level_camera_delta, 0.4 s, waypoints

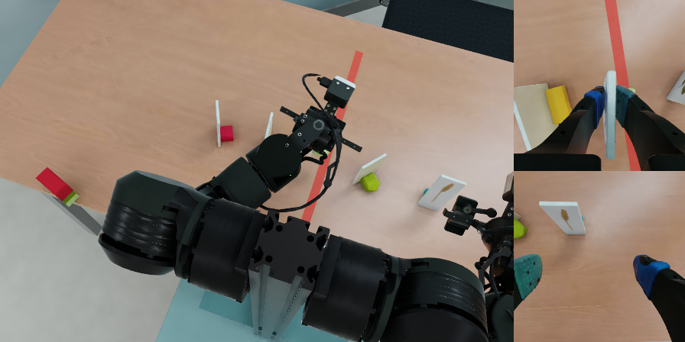R 390 749 248, 23 77 60, 94 0 -35, 74. L 134 820 457, 20 84 51, 87 8 -48, 5. Camera 970, 0 92 40, 100 0 0

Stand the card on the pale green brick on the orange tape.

R500500500500499500501 L511539494499502501495
